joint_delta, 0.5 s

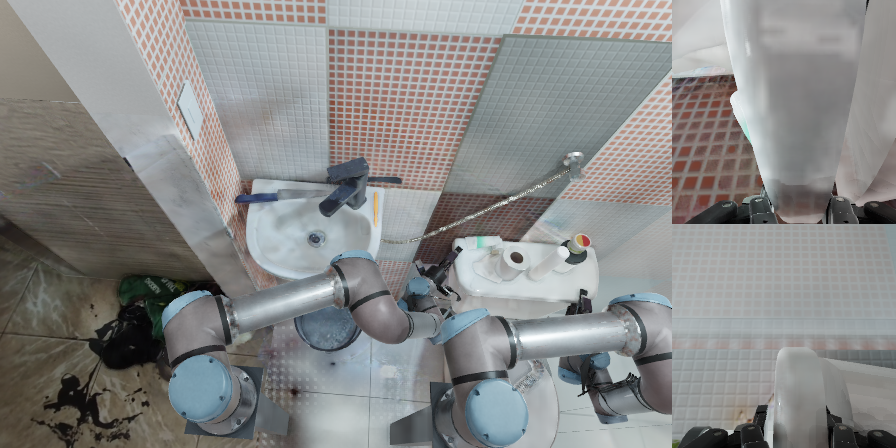R joints 10 2 77 -78 29 -269, 474 -839 -319, 95 -31 0, 0 1 -100, 43. L joints 26 13 41 -57 67 95, 613 -404 -316, 77 -64 5, 7 1 -100, 37. Camera -85 19 1069, 49 3 -87, 8 -100 0

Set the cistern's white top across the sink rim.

R503497501500503500501 L499504498488499498463
